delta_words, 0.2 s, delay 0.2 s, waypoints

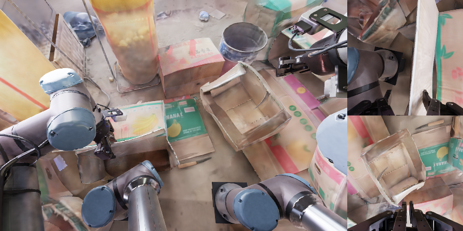R 311 325 293, -1 88 48, -100 -2 2, 7. L -243 544 116, 7 95 -31, -19 32 93, 61. Camera 941, -2 90 43, 100 2 0

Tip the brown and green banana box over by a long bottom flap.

R close 7 L right 6 down 62 near 32 tipnear 15 tipright 3 close 1
